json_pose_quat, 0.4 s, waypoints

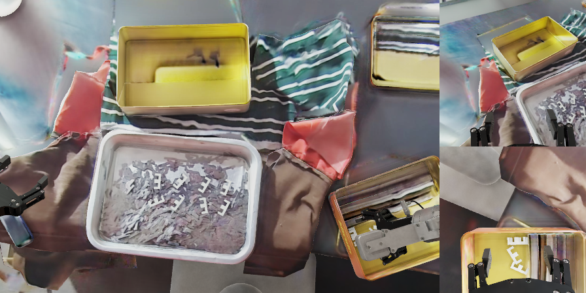R 214 -215 101, -17 37 -91, 91 42 0, 69. L 265 422 275, 76 -33 -56, -39 -92 2, 69. Camera 186 86 1000, 21 2 -98, 8 -100 0
{"right": {"position": [0.214, -0.215, 0.101], "rotation": [0.175, -0.529, -0.823, -0.111], "gripper": 0.069}, "left": {"position": [0.265, 0.422, 0.275], "rotation": [0.099, 0.867, -0.172, 0.457], "gripper": 0.069}}

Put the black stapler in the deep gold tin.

{"right": {"rotation": [0.174, -0.530, -0.823, -0.111], "gripper": 0.070}, "left": {"position": [0.225, 0.464, 0.190], "rotation": [0.026, 0.923, 0.035, 0.382], "gripper": 0.062}}
